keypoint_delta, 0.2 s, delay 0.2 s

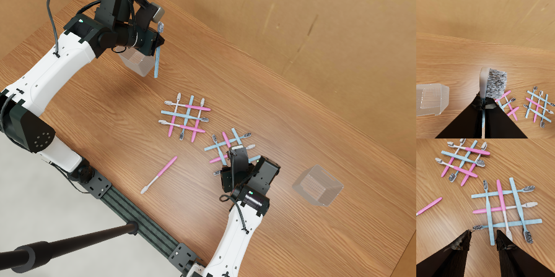R 77 826 124, -25 81 52, 96 13 25, 31. L -137 681 483, 56 73 39, 74 -23 -63, 4. Camera 946, 1 97 26, 100 -1 0

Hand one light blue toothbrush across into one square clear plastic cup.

R508524501505519469512512481 L464489521488489535494483529
